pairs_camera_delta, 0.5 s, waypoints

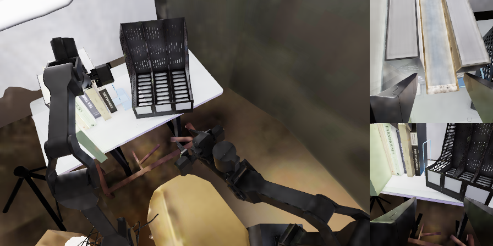R 2 48 704, -66 -48 58, 73 -60 33, 57. L -336 -133 747, -24 -10 97, 91 -36 19, 54. Camera 798, -2 -49 -87

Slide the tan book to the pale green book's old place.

R: position x=+0 y=+0 z=+0 grip=-1 | L: position x=+3 y=+2 z=-2 rotation rx=+0.0 ry=-2.8 rz=-4.7 grip=-54
